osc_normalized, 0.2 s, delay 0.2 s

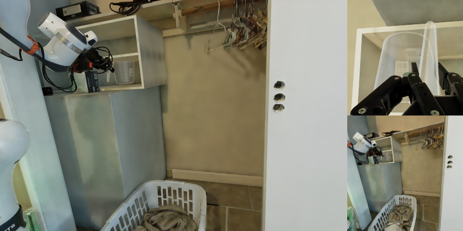R 527 329 116, 80 29 -53, -33 94 2, 26. Camera 78 -592 60, 68 70 -22, 70 -71 -7

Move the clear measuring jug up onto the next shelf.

[-0.155, -0.078, 0.062, 0.001, 0.004, -0.001, 0.99]
